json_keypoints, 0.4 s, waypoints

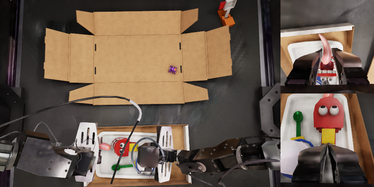R -102 5 26, 4 71 -71, 100 -5 1, 0. L -91 131 44, 3 -10 -99, 100 -6 4, 18. Camera -10 5 717, 12 0 -99, 0 -100 0
{"right": {"points": [-106.2, -79.6, 110.6, -111.7, 5.5, 25.7, -91.8, 4.6, 25.8]}, "left": {"points": [-95.1, 143.1, 163.5, -72.6, 130.1, 44.8, -110.4, 132.5, 43.4]}}

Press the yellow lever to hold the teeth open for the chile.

{"left": {"points": [-96.3, 127.1, 162.0, -83.1, 113.8, 43.0, -103.0, 114.9, 42.3]}}
